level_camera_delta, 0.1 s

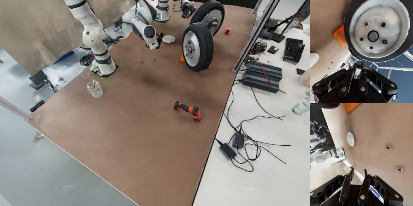R -60 680 1105, -5 63 77, -32 72 -61, 40. L 304 642 1436, 2 3 -100, 61 -79 -1, 20. Camera 863, -2 83 56, 100 2 0

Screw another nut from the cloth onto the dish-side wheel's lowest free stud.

R475518480485498503501 L536501512496493509481
